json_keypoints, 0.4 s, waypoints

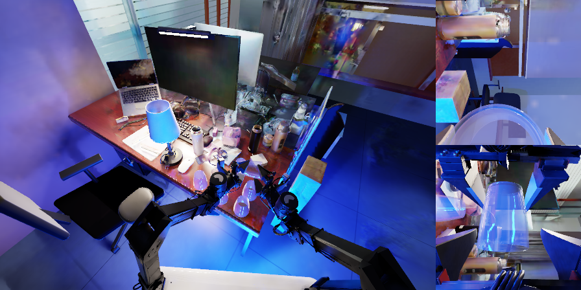R 385 -84 219, 91 42 1, -1 -1 100, 87. L 420 -39 214, 75 -66 -2, -1 -4 100, 64. Camera -52 56 846, 69 4 -73, 6 -100 0
{"right": {"points": [276.0, -134.9, 217.7, 385.1, -83.7, 165.3, 384.3, -84.4, 272.3]}, "left": {"points": [330.5, 40.4, 215.7, 419.9, -40.6, 255.8, 420.9, -37.4, 171.5]}}

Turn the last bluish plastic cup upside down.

{"right": {"points": [226.5, -174.8, 240.9, 335.6, -133.7, 180.1, 336.2, -118.6, 286.5]}, "left": {"points": [369.6, -11.4, 214.9, 457.7, -99.1, 218.1, 466.3, -68.4, 161.2]}}
